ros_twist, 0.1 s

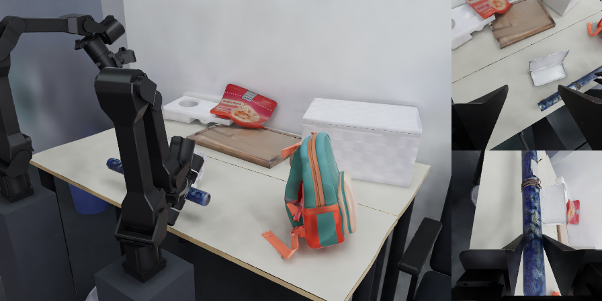R 262 -107 73, 64 52 -57, 67 -2 74, 28. L 372 200 265, 43 -25 -87, -48 -88 2, 85. Camera -426 -775 601, 73 55 -40, 60 -80 0

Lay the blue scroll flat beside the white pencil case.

right_twist: {linear: {x: -0.011, y: -0.005, z: -0.032}, angular: {x: -0.04, y: 0.11, z: -0.03}}
right_gripper: {position: 0.000}
left_twist: {linear: {x: 0.000, y: 0.000, z: 0.000}, angular: {x: 0.00, y: 0.00, z: 0.00}}
left_gripper: {position: 0.086}
